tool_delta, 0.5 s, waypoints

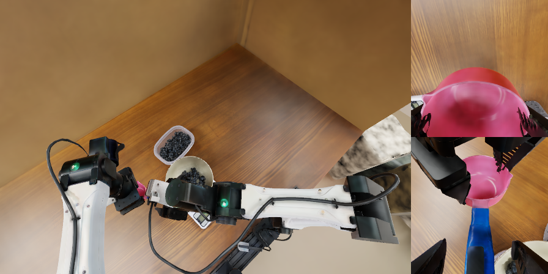R -130 595 80, -75 65 13, 16 -1 99, 55. L -217 615 96, 7 100 -2, -51 5 86, 72. Camera 766, 0 90 43, 100 0 0

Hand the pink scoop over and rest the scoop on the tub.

R484499508500496501501 L500500500500500500460
